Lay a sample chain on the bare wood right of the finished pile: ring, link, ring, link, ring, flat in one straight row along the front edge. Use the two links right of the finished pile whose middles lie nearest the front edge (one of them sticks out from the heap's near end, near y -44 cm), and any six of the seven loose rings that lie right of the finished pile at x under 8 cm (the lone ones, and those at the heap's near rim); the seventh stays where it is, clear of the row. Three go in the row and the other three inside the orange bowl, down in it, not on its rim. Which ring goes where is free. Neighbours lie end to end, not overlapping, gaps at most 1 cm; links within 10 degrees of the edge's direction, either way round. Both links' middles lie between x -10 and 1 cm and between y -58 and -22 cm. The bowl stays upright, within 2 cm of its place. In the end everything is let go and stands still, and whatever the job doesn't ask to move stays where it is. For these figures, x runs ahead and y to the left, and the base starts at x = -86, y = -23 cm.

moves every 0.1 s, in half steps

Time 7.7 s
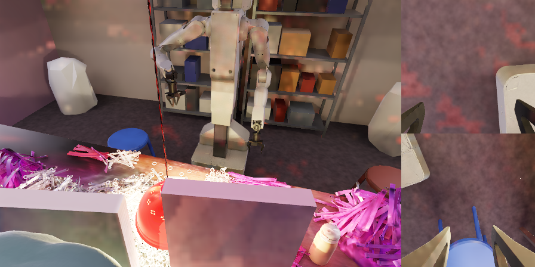C535 R455708637506598482447488416042e417653749 L613816633500595470408511537089e626687726 E500529

R509472581527458515500e435418490 L537582591515500496500
R505476563522466510500e454438490 L531572579513500496500
R502480543515474508500 L526564568513500496500
R499486527508480506500 L518550549510500497500
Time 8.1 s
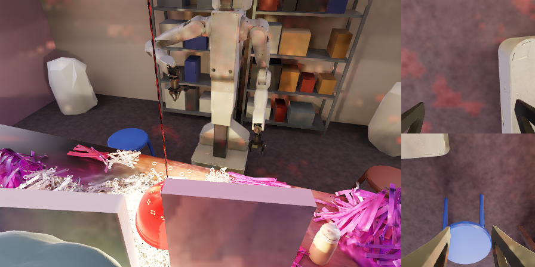C535 R457704649502600497466498406042e408641748 L620829649503598479408510537089e626688725 E500529

R501490525508484506500 L514540535506502498500
R499496513505492503500e495498497 L507522519
Re500508500 L502510508
L500504500
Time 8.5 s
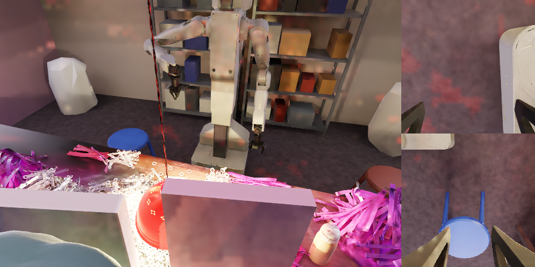C535 R456702651500600499471500404042e406638747 L622833653503598481408510538089e625689723 E500529

R501504502
R501506502
R501506502
hold
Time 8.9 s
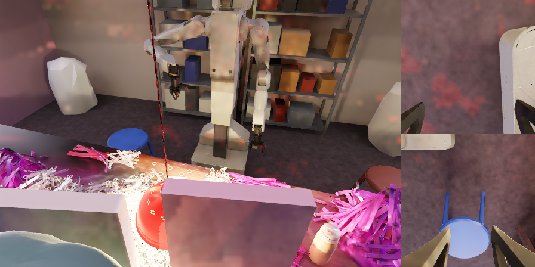C535 R457702651501600500472500404042e407638747 L622833653503598481408510538089e625689723 E500529

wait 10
B505502499
B509504499
B513507499
B517509500
B518510500
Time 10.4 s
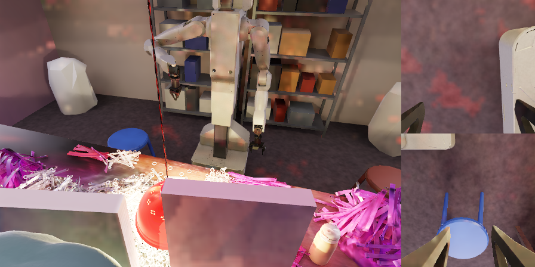C535 R457702649501600500472500404042e407638744 L622833650503598481408510538089e626689720 E500529

B518510500
B518510500
B518509500
B518509500
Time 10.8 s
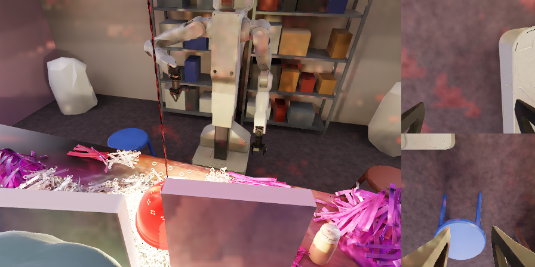C535 R458702644501600500472500404042e408638739 L623833645503598481408510538089e627689715 E500529

B518509500
B519510500
B519510500
B519510500
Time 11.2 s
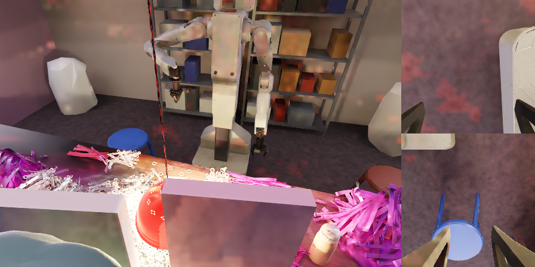C535 R459702639501600500472500404042e409638734 L624833640503598481408510538089e627689710 E500529

B518510500
B518510500
B518509500
B518509500
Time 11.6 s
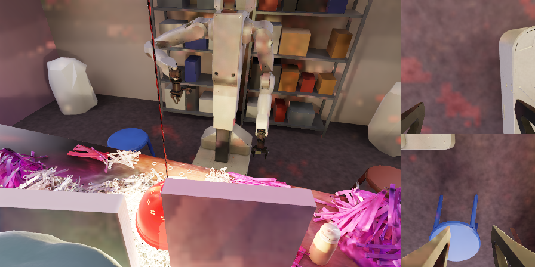C535 R460702634501600500472500404042e410638729 L625833635503598481408510538089e628689705 E500529

B518509500
B518510500
B518510500
B518510500
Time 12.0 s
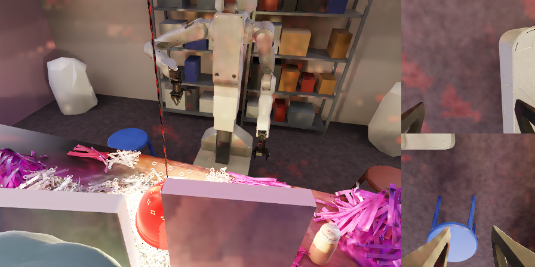C535 R461702629501600500472500404042e411638725 L626833630503598481408510538089e629689700 E500529

B518510500
B518510500
B518510500
B519509500
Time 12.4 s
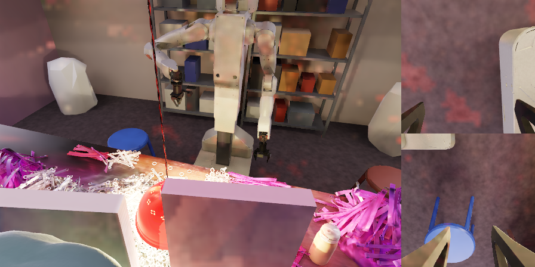C535 R462702624501600500472500404042e412638720 L627833625503598481408510538089e630689695 E500529

B519509500
B519509500
B518510500
B518510500
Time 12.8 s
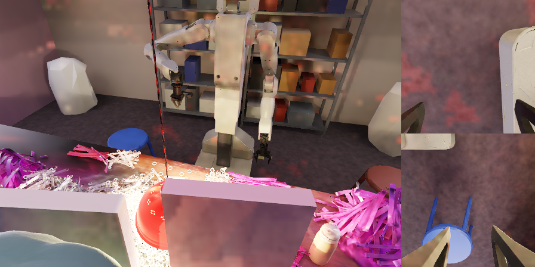C535 R463702619501600500472500404042e413638715 L628833620503598481408510538089e631689690 E500529

B518510500
B518510500
B518510500
B518510500
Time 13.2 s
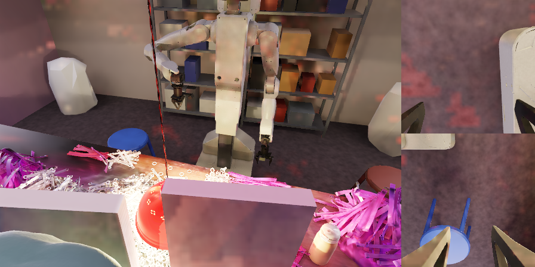C535 R464702614501600500472500404042e414638710 L629833615503598481408510538089e632689685 E500529

B518509500
B518509500
B518509500
B518510500
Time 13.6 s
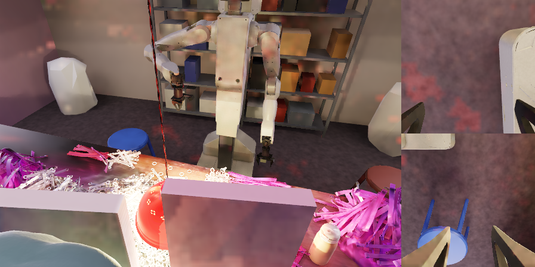C535 R465702609501600500472500404042e415638705 L630833610503598481408510538089e633689680 E500529

B518510500
B519510500
B519510500
B519510500
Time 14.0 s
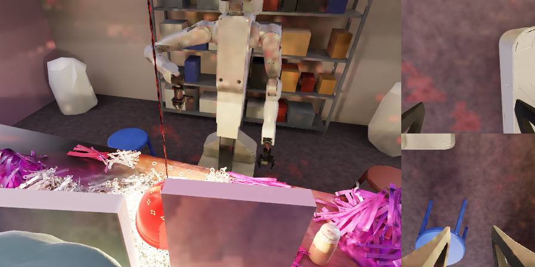C535 R466702604501600500472500404042e416638700 L631833605503598481408510538089e634689675 E500529

B518510500
B518509500
B518509500
B518509500
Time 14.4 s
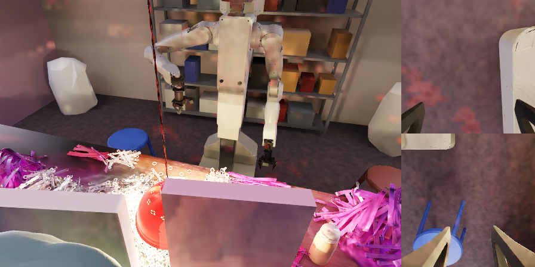C535 R467702599501600500472500404042e417638695 L632833600503598481408510538089e635689671 E500529

B518510500
B518510500
B518510500
B518510500
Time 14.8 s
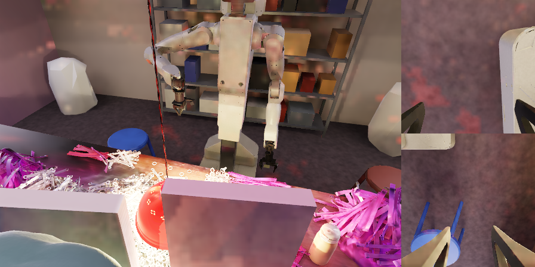C535 R468702594501600500472500404042e418638690 L633833595503598481408510538089e636689666 E500529

B518509500
B518509500
B519509500
B519510500
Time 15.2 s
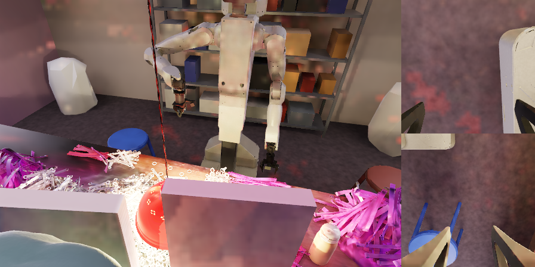C535 R469702589501600500472500404042e419638685 L633833590503598481408510538089e637689661 E500529

B519510500
B518510500
B518510500
B518510500
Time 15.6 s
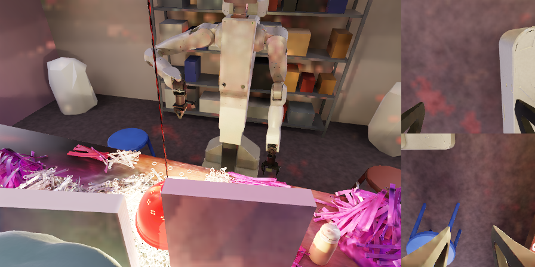C535 R470702584501600500472500404042e420638680 L634833585503598481408510538089e638689656 E500529

B518510500
B518510500
B518510500
B518509500
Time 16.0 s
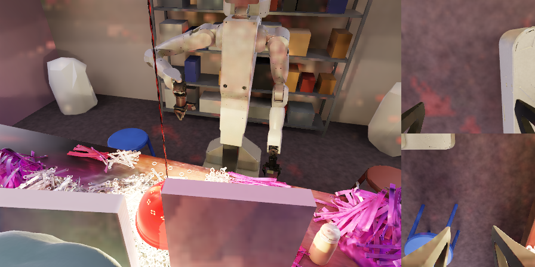C535 R471702579501600500472500404042e421638675 L636833580503598481408510538089e639689651 E500529

B518509500
B518509500
B518510500
B519510500
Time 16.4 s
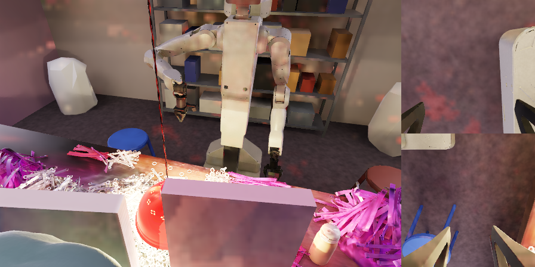C535 R472702574501600500472500404042e422638670 L636833575503598481408510538089e640689646 E500529

B519510500
B519510500
B518510500
B518509500
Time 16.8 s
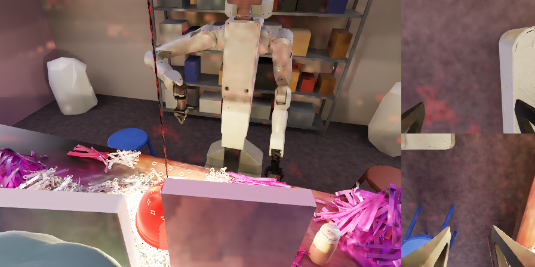C535 R473702569501600500472500404042e423638665 L637833570503598481408510538089e641689641 E500529

B518509500
B518509500
B518510500
B518510500
